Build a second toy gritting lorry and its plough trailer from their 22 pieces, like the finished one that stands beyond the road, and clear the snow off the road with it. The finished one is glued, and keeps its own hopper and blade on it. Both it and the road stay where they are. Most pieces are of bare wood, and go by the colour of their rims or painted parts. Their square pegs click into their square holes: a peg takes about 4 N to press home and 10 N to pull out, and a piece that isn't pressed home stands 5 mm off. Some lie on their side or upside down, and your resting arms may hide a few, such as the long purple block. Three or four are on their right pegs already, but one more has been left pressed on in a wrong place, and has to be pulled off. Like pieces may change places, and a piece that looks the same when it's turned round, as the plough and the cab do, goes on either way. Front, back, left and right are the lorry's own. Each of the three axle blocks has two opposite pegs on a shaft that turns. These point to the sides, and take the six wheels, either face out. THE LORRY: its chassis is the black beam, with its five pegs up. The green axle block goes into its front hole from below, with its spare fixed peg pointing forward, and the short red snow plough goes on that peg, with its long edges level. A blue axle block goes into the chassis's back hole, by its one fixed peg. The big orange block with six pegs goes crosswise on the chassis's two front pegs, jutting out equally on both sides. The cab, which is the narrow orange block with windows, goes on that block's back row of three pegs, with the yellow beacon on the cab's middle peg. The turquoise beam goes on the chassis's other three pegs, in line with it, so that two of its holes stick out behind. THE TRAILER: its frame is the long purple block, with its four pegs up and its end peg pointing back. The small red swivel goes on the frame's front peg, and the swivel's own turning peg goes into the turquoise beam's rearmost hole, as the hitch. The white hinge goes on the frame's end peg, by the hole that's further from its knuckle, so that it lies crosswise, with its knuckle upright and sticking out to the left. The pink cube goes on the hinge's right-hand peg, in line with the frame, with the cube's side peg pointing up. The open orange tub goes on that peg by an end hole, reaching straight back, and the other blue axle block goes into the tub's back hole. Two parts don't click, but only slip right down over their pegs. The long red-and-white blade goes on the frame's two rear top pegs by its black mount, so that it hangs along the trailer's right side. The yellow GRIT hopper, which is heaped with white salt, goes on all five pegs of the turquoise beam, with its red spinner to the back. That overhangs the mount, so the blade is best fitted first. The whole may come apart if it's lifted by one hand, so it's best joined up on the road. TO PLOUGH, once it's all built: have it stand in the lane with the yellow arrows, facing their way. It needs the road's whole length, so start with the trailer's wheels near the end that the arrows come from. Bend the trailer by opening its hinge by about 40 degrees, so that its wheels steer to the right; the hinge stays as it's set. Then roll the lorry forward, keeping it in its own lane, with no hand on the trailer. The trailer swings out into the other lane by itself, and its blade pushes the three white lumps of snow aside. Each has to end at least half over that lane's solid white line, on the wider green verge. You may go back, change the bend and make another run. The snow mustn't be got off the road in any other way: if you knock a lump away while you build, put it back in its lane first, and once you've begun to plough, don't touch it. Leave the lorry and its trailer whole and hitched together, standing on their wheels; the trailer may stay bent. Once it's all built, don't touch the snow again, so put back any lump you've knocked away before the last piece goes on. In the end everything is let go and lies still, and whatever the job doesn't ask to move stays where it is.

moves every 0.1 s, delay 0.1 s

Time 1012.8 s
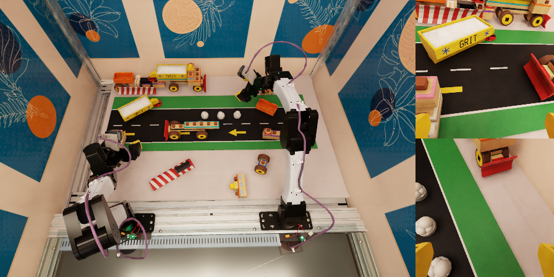C560 R541700435436564542544485589087 L419708370524541588596480483091

R541516482490501499500 L515504501485494487500
R525513483491500500500 L509503500489494490500
R525514481491500501500 L507503500489493491500
R527515480491500501500 L506503500489492492500
